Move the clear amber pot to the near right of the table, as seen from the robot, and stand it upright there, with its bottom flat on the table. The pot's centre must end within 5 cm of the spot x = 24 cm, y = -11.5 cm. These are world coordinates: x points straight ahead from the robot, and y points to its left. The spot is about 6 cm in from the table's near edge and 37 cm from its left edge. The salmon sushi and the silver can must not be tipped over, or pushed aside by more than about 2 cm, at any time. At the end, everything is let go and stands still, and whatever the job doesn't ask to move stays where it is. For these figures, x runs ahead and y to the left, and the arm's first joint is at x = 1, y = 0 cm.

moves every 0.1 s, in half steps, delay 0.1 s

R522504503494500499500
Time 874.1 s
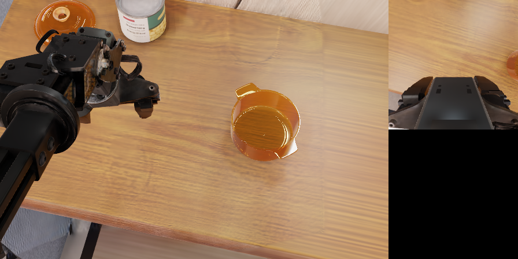C563 R479624315502595531401505491051

R543516503484500500500
R560522509481502501500
R568526507481504501500
R564526506485504502500
R561530505484502504500
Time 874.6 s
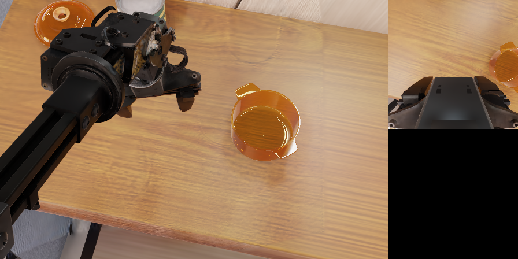C563 R493627319506597523401508490051

R561534505484502504500
R556534506485504502500
R533524498489502503500
R525524498489500503500
R525526498487500503500
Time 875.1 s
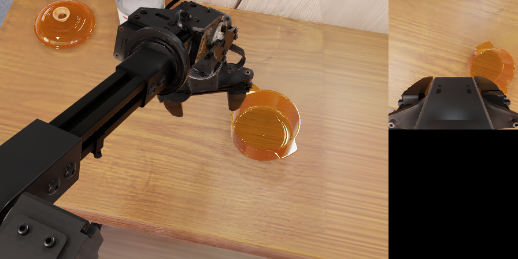C563 R503631321506598517401508490051

R526528496486502505500
R520526495488500505500
R514520495491500504500
R510518494491500502500
R508520494489500501500
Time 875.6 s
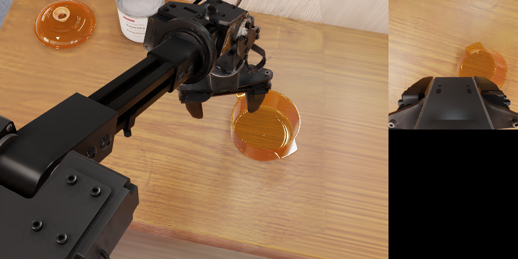C563 R509635323507599511401508489051

R508522492489500503500
R508520494489502503500
R508518494489502503500
R504514493493502504500
R500510492495502505500
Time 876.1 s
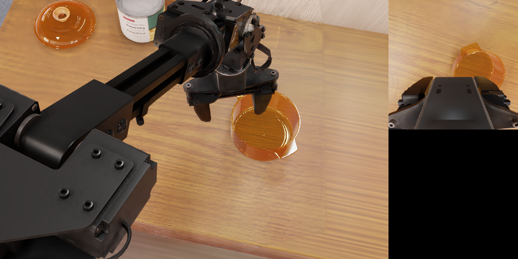C563 R511638323508600506401508487051

R500508492495502505500
R500508492495504503500
R498508491495504503500
R498508491495502505500
R498508493
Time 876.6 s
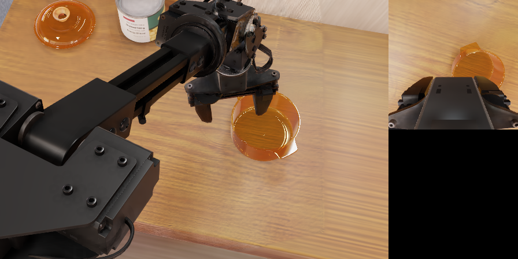C563 R511638323508600505401508487051

R499504496
hold
hold
R500514498
R500526498
R502536499
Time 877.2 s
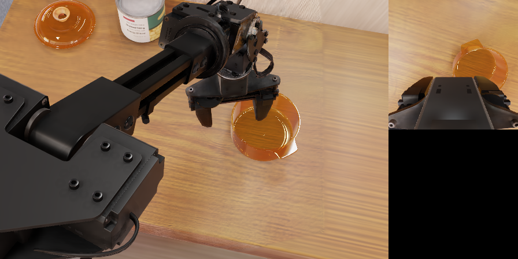C563 R511640322507600503401507487051

R503540503
R500536500
R500530498
R500522500502500500487
R500520500502500500487
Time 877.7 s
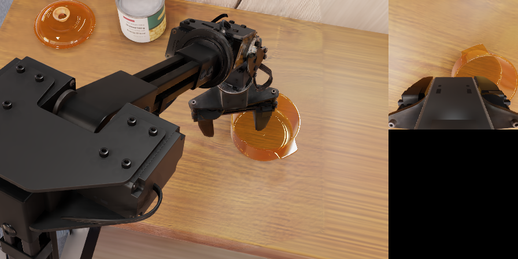C563 R512647322507600503401507487048

R500512500500500500460
R500506500500500500461
R500502500500500500476
hold
hold
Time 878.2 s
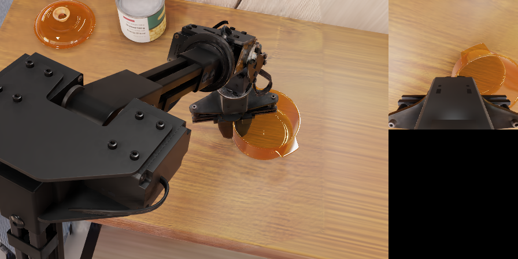C563 R512649322507600503401507488004

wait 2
R500486500
R500472500
R501454502
R501442502
R501460502
R503480505
R501492502
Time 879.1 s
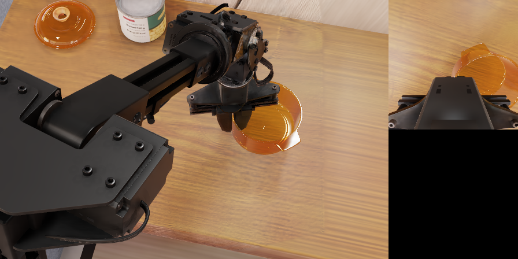C563 R511642321506600501401506488004

R501494502
R501492502
R502492500
R501494502
hold
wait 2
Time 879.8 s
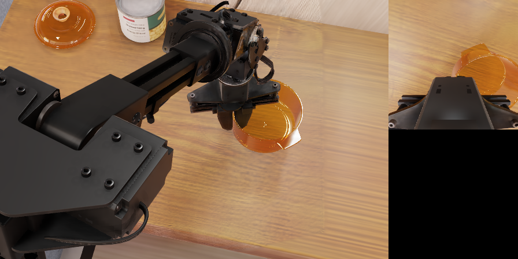C563 R511642322506600502401506488004

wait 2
R488496472
R473496446
R474496442
R475506444502500499497
R476514447
R477514451
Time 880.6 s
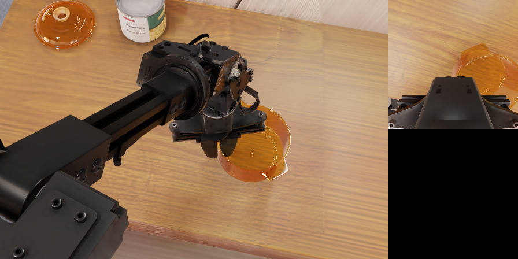C563 R506641310506600503401506489004

R483512461
R489508477
R495514488
R496520491
R495522488
